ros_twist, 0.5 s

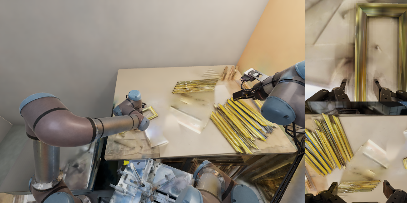R 379 -453 432, 49 0 -87, 0 100 0, 88. L 531 84 20, 0 0 -100, 88 47 0, 54. Camera -64 -16 940, 66 -1 -75, -3 -100 -2

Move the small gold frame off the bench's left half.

right_twist: {linear: {x: 0.000, y: 0.000, z: 0.000}, angular: {x: 0.00, y: 0.00, z: 0.00}}
right_gripper: {position: 0.088}
left_twist: {linear: {x: 0.000, y: -0.001, z: 0.011}, angular: {x: 0.01, y: 0.00, z: 0.00}}
left_gripper: {position: 0.000}
